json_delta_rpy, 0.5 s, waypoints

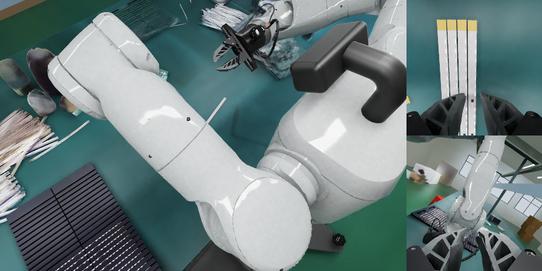R 329 -83 307, 0 100 0, 87 0 50, 18. L 327 102 16, 0 0 -100, 0 100 0, 18. Camera -9 310 798, 36 -36 -86, -71 -71 0

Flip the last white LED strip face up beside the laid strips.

{"right": {"position": {"x": 0.0, "y": -0.1, "z": 0.1}}, "left": {"position": {"x": -0.5, "y": 0.0, "z": 21.5}, "rotation": {"roll": 0.0, "pitch": 0.1, "yaw": 0.2}}}
